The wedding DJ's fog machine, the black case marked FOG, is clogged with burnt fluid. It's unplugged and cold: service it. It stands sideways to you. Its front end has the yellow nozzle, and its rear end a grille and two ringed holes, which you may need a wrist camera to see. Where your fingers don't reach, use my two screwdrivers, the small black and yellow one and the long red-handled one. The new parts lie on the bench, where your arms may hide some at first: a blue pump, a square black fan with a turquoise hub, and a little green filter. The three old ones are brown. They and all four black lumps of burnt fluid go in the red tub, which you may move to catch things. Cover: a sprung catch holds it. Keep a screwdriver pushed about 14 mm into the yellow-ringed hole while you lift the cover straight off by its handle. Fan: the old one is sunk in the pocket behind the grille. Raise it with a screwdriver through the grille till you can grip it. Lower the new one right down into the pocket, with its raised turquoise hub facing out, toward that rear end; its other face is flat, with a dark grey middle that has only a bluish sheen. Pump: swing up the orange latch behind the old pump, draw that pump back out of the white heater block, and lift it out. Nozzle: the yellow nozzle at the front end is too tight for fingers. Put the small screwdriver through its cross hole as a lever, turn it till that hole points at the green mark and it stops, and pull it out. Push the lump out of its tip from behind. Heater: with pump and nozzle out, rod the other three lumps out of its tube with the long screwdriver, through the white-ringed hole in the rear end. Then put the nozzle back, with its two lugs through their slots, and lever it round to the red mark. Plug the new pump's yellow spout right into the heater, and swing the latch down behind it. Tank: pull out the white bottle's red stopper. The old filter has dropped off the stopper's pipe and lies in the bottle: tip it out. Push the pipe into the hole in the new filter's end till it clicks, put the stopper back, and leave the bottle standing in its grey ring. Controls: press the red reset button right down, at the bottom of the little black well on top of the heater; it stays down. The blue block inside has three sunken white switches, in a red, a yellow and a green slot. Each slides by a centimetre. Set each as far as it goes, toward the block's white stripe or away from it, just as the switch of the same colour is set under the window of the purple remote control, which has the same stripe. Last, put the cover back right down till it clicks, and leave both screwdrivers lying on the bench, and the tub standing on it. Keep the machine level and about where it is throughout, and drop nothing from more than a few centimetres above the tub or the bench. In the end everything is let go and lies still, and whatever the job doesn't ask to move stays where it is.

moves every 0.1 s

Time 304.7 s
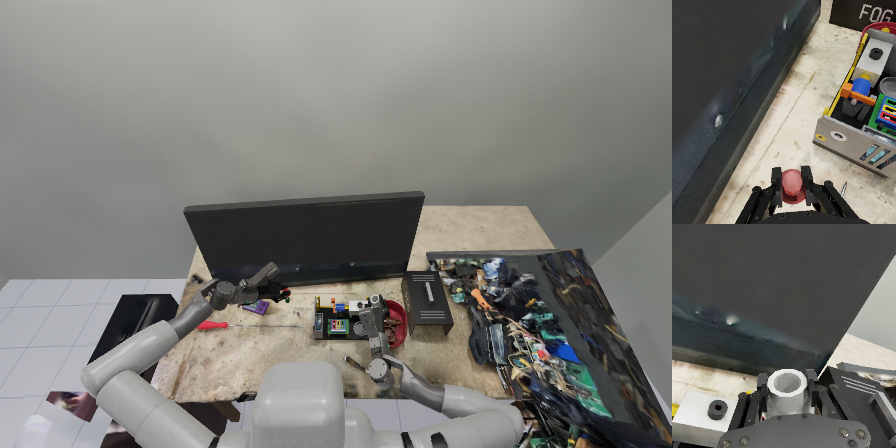C545 R541737397503507600589454500036e611724297 L462746411569558544554500416018e375684316

R487501495504512516490
R488505492504512516490
R488507490504511515490
R491513489502511515490
R493513490501510513490e450546468
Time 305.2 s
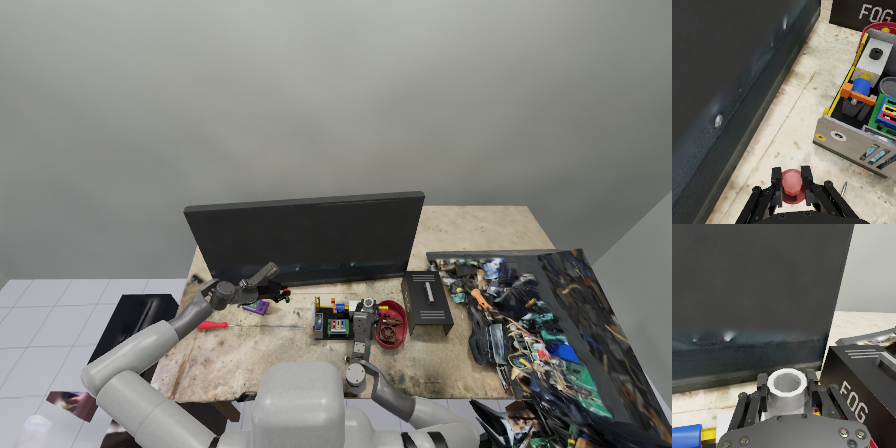C545 R534737393524501597596482476036e590750293 L462746411569558544554500416018e375684316

R494511491501508510490e457533474
R497509494500505506490
R497506496500504505490
R498503496501505505490e475513486
R496504495502505506490e470514481
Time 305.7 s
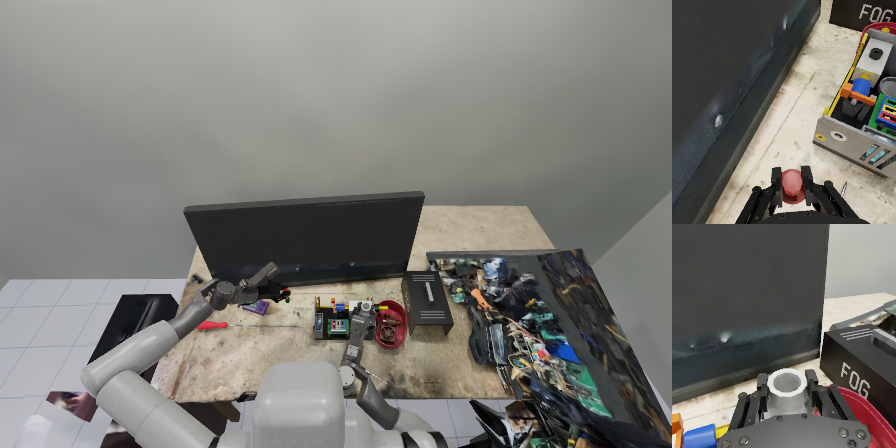C545 R533739390533502594594494467036e576760285 L462746411569558544554500416018e375684316

R496508494501505507490
R495506495501505506490
R497503496500503504490e477507485
R497502498e484505485
R501504498
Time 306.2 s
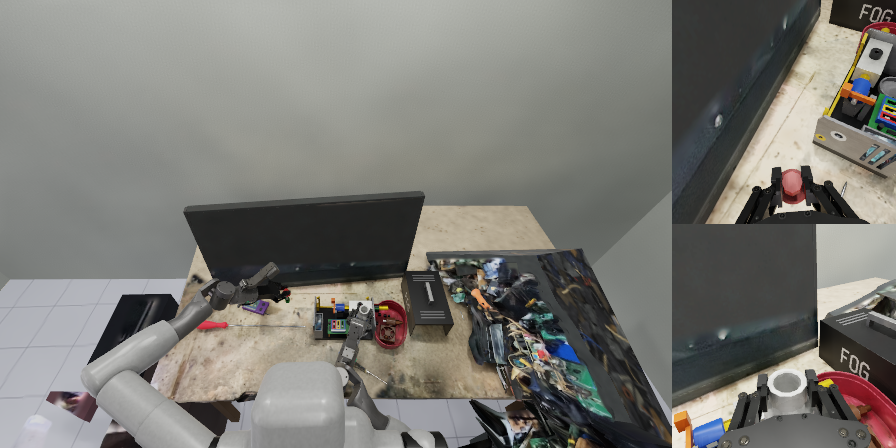C545 R531741389538504592593500462036e566763279 L462746411569558544554500416018e375684316

hold
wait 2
R499509500
R499520499
R499529499e492501480
R499531500e488502476
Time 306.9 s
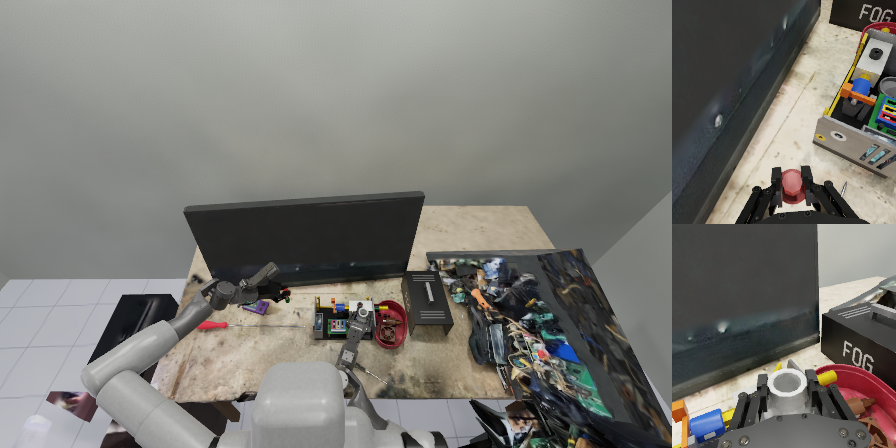C545 R531748389537503593593501463036e565764275 L462746411569558544554500416018e375684316

R501535499
R501530499
R500520499e488501484
R500516500e484501482
R502518499
